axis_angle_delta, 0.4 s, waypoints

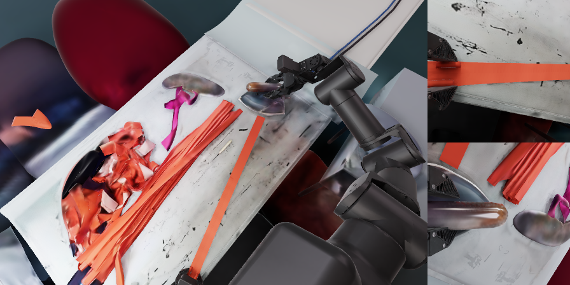R 461 -523 83, 49 30 -82, 69 -70 16, 39. L 154 144 15, 20 -47 -86, -92 -38 -1, 36. Camera 187 19 917, 28 -25 -93, -68 -74 0

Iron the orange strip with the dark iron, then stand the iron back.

right position: -2.1 3.3 6.4; rotation: -0.06 -0.17 0.98 6.2; gripper: 0.0
left gripper: 2.3
